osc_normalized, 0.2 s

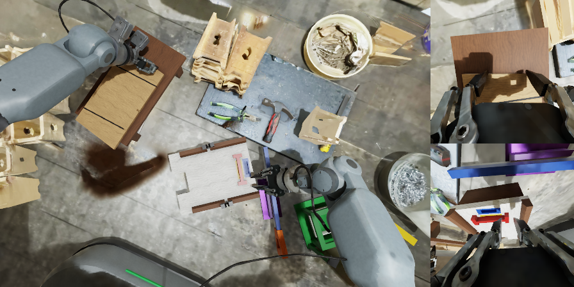R 431 -172 158, -30 45 -84, -84 -54 1, 27. L 663 323 136, 33 -7 -94, -22 -98 0, 80. Camera 423 -39 1003, 8 4 -100, 41 -91 0

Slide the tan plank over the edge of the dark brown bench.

[0.000, 0.000, 0.000, 0.000, 0.000, 0.000, 0.45, -0.143, 0.020, -0.004, 0.008, 0.069, 0.005, -0.57]
